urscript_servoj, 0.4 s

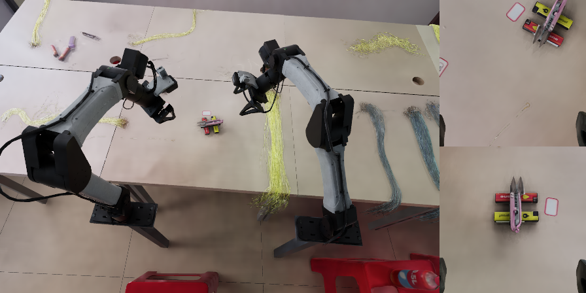R joints 25 137 132 -76 -44 -76, 394 -22 139, -20 67 -72, 96 27 -1, 98. L joints -10 83 71 -54 16 31, 324 236 168, 34 -34 -88, -70 -71 0, 98. Camera -180 15 846, 48 3 -88, 8 -100 1
servoj([0.4445, 2.3906, 2.3025, -1.3253, -0.7622, -1.3246]) # right
rq_move(2) # right
servoj([-0.1759, 1.4519, 1.2381, -0.9372, 0.2787, 0.5457]) # left
rq_move(2) # left

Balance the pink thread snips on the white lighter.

servoj([0.4475, 2.3617, 2.2947, -1.3481, -0.7649, -1.3425]) # right
rq_move(0) # right
rq_move(0) # left
